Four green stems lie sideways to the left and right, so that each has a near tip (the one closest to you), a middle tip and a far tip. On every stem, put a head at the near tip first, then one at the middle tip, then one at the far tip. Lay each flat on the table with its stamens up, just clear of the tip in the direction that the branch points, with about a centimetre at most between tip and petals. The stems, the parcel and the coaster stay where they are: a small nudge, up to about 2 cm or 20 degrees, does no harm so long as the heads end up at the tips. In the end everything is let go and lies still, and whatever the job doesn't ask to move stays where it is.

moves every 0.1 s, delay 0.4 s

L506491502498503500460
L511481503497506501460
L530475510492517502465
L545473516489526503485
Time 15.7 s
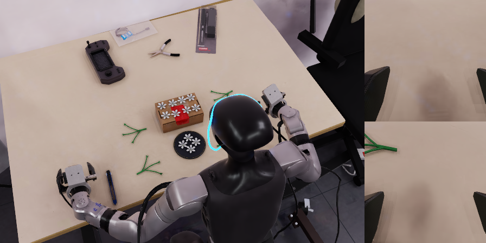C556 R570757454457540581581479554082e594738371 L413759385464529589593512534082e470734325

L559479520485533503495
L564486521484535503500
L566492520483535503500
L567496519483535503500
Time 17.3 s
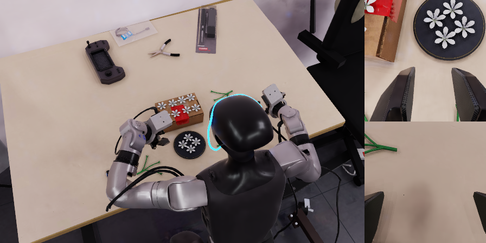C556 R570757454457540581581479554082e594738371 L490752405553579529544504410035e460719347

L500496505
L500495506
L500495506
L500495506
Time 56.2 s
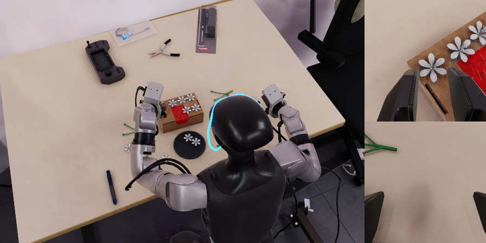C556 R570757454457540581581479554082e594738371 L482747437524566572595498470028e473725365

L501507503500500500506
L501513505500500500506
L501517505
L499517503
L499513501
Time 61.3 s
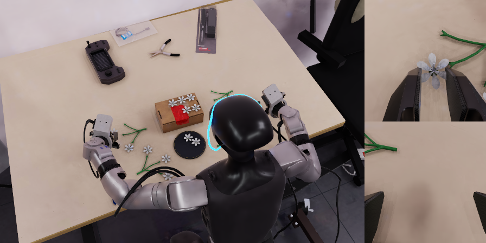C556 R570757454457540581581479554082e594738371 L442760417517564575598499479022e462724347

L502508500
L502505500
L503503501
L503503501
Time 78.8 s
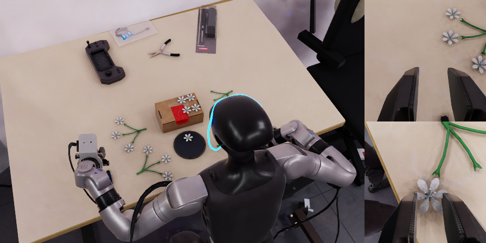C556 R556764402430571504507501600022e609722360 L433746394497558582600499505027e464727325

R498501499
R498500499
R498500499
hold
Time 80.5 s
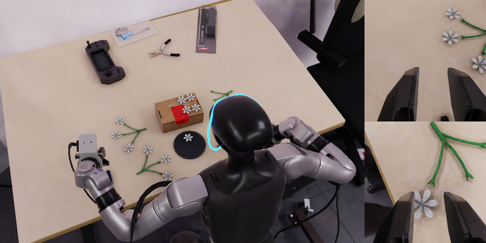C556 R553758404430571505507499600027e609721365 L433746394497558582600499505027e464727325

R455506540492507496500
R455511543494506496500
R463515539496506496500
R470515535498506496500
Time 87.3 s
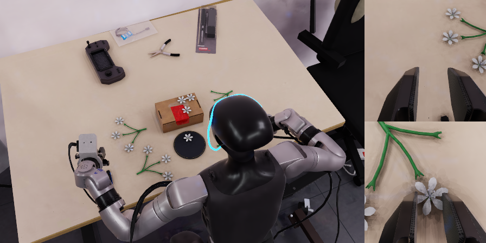C556 R554766417430571510515501599022e606723373 L433746394497558582600499505027e464727325

R497490500
R493479500
R472469497500498502500
R453465496500496504500
R436475492500495505500
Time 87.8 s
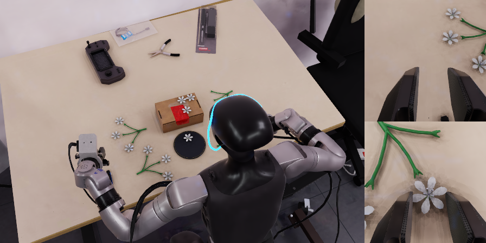C556 R555766417430571510516501599029e606723373 L433746394497558582600499505027e464727325

R431490486498495504500
R429503484497495503500
R431509485497495501500
R442514487498496500500
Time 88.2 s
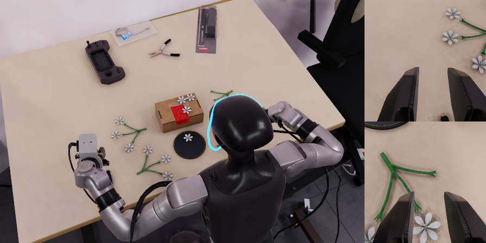C556 R544756419428569511513499599027e603722378 L433746394497558582600499505027e464727325

R455517493
R471515497
R479510498
R490505500
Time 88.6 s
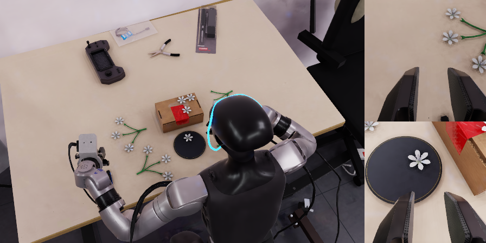C556 R518754415423564505507501600027e590730389 L433746394497558582600499505027e464727325

R494501499
R497498500
R497497500
R497497500
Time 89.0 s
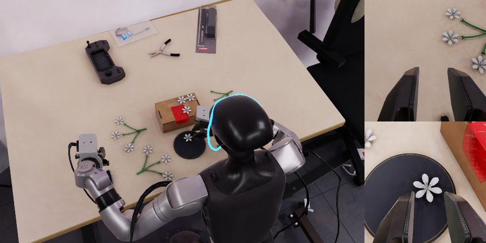C556 R508759413424565504507502600027e580733391 L433746394497558582600499505027e464727325

R496497500
R497498499
R498499499
hold
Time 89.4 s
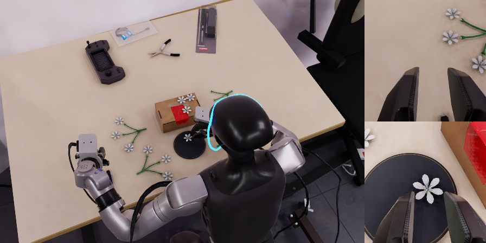C556 R508760414425566504507502600027e579733392 L433746394497558582600499505027e464727325

hold
hold
hold
R497505500500499501506
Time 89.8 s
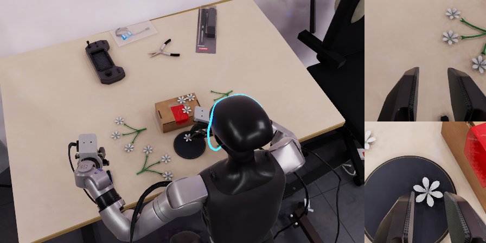C556 R507759413425566504507502600027e579734392 L433746394497558582600499505027e464727325

R493511500500499501506
R493514501
R496515500
R499512500
R500510500
R501506500
R501504499
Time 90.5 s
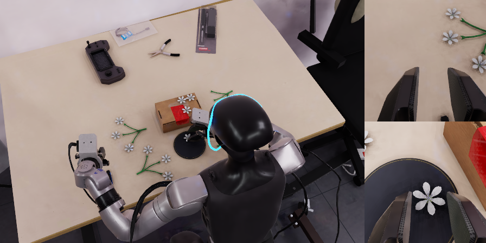C556 R505762414424565504506501600032e578734391 L433746394497558582600499505027e464727325

R501503499
R501503499
R501502499
R501502499
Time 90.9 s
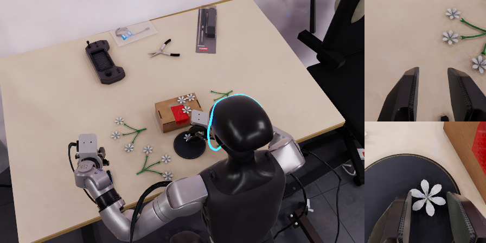C556 R505764414424565504506501600032e577735391 L433746394497558582600499505027e464727325

hold
hold
hold
hold
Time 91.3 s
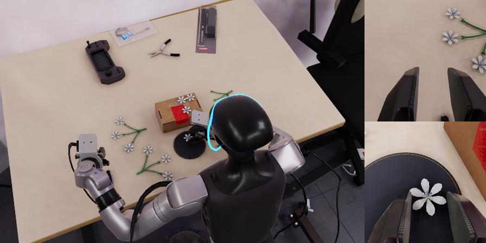C556 R505765414424565504506501600032e577735391 L433746394497558582600499505027e464727325

R500500500500500500480
R500500500500500500480
R500500500500500500488
R500500500500500499492
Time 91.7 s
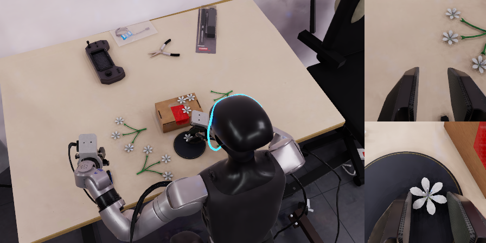C556 R505765414424565504506501600032e578735391 L433746394497558582600499505027e464727325

R504491502500500500492
R509483503500499500492
R527476511500496500490
R540473517501493501490
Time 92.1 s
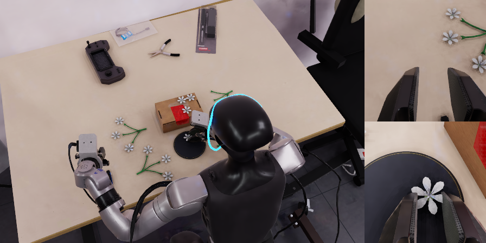C556 R505765414424565504506501600022e578735391 L433746394497558582600499505027e464727325

R554480524501492502490
R557487524500490503490
R554499526500492503490
R549505525501493503490
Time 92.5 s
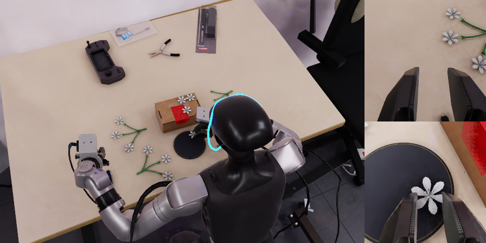C556 R512762416426567502504502600022e582732392 L433746394497558582600499505027e464727325

R536511519502495502490
R528512515502497501490
R517511510
R510510507
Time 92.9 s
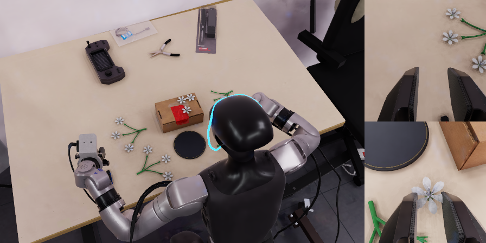C556 R531760423425565493493503600022e593725391 L433746394497558582600499505027e464727325

R505507504
R503505503
R502502502
R502501502
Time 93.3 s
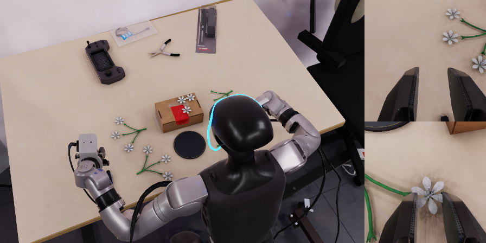C556 R539764427424565490489502599022e593725390 L433746394497558582600499505027e464727325

R501499502
R501499502
R501499502
R501499502
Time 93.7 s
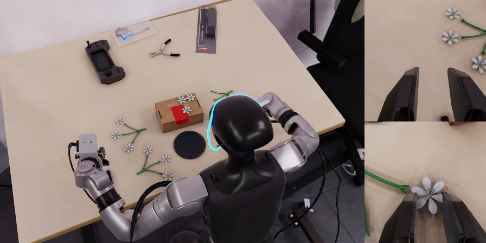C556 R540766427424564491489502599022e592726390 L433746394497558582600499505027e464727325

R501499502
hold
hold
R500499501501500500514
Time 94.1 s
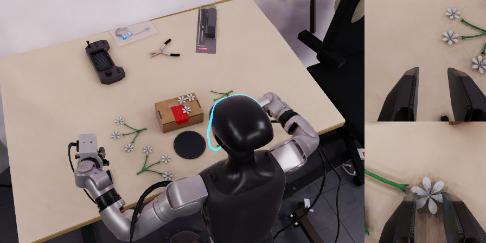C556 R540766428424564491489502599022e592726390 L433746394497558582600499505027e464727325

R500499501500500500506
R500489501
R499479501
R490461504500505500500
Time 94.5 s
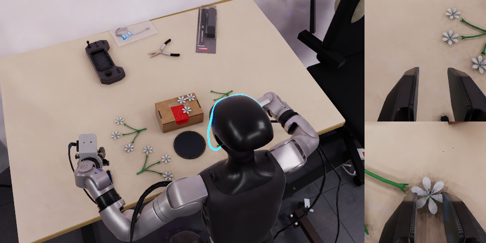C556 R540766428424564491489502599023e592726390 L433746394497558582600499505027e464727325

R480448508501509501500
R465449517501517501500
R455456523500523501500
R448473528498527501500
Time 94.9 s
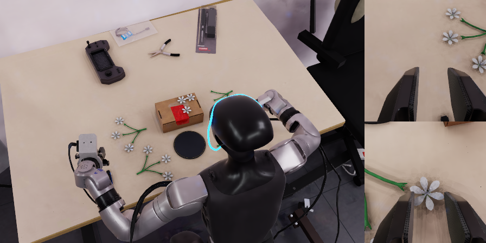C556 R541763429425566491491502600028e593724391 L433746393497558582600499505027e464727325

R447487529497529500500
R456501525497524499500
R469509523498519497500
R483511519500512497500
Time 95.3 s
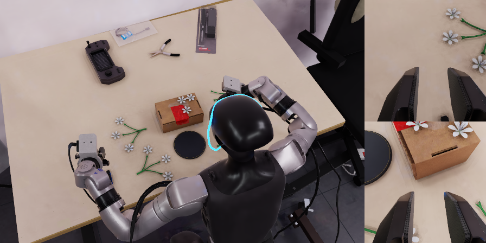C556 R528745436424564509511500599028e588720396 L433746393497558582600499505027e464727325

R487509513501507498500
R494506507501503498500
R495501503
R497499502
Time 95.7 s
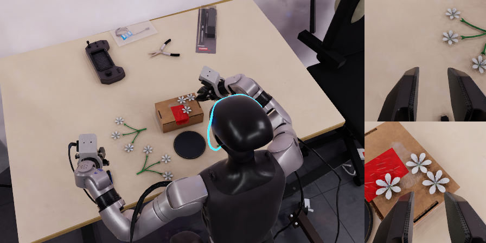C556 R512744444428564526536503593028e573722402 L433746393497558582600499505027e464727325

R497498501
R497498500
R496498499
R497498500
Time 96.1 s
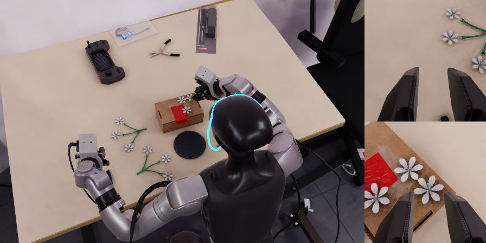C556 R510747447431566529540503591028e569722402 L433746393497558582600499505027e464727325

R498498500
R499498500
hold
hold
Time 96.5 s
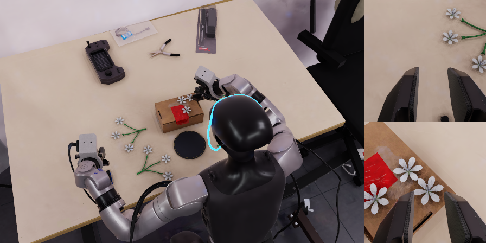C556 R510747447431566529540502592028e569722402 L433746393497558582600499505027e464727325

R497505501500500500506
R494511503500500500506
R494515503
R498516504
R500513502
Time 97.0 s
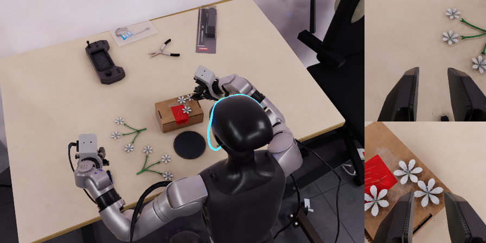C556 R509746447431566529540501592028e569722403 L433746393497558582600499505027e464727325

R502513501
R502509500
R502506500
R502505500
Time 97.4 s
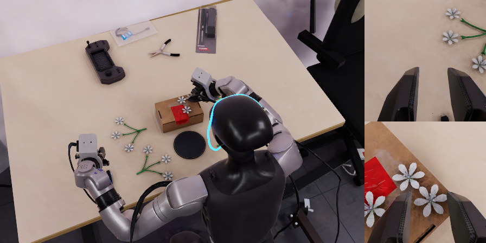C556 R507750448430565529539501592032e567723402 L433746393497558582600499505027e464727325

R502505500
R502505500
R502504500
R501503500
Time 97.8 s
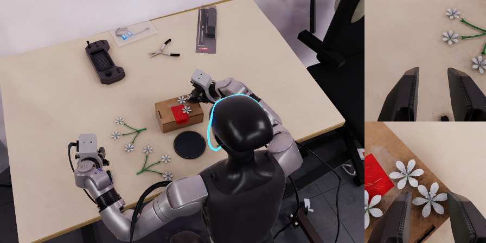C556 R507751448430565529539500592032e567723402 L433746393497558582600499505027e464727325

hold
hold
hold
hold
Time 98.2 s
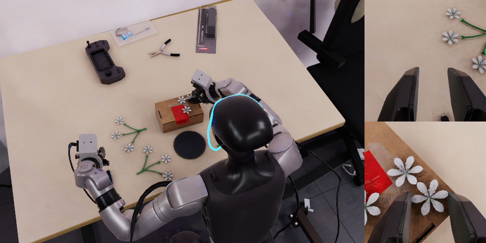C556 R507752448430566529540501592032e567724402 L433746393497558582600499505027e464727325

R500500500500500500480
R500500500500500500480
R500500500500500500488
R500500500500500500492
R506491499500500500492
